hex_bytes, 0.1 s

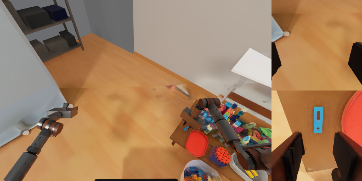R 373 885 430, 0 100 1, 61 1 -79, 33. L -461 766 504, -2 67 74, 100 1 1, 72. Base. Camera 1254, 0 75 66, 100 0 0

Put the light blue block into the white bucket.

80C80D83B800800800874800800800800800800000800800800
